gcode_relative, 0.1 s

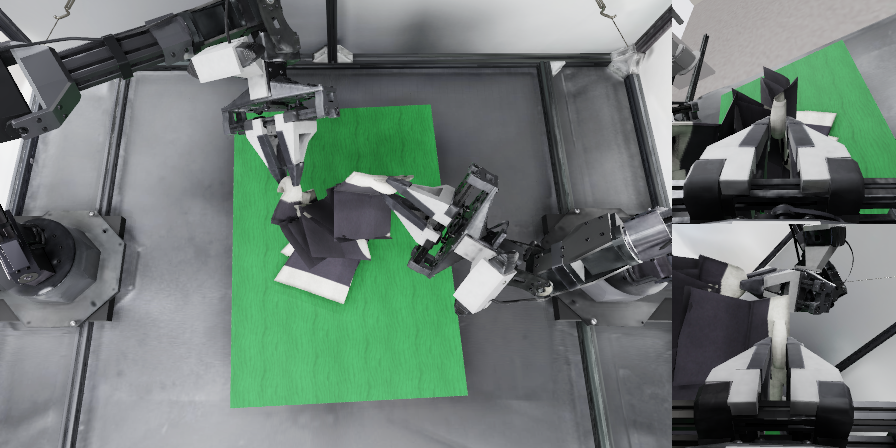R 51 -77 267, 50 86 10, 56 -41 72, 11. L 72 55 256, -90 -14 -42, 6 90 -43, 12. Camera -156 -7 799, 29 0 -96, 0 -100 0

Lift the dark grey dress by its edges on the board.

T1 G91 G1 X1.8 Y-2.8 Z6.7 A3.7 B1.0 C-1.0 S0.0
T2 G91 G1 X2.5 Y1.2 Z7.7 A2.3 B2.2 C2.2 S0.0
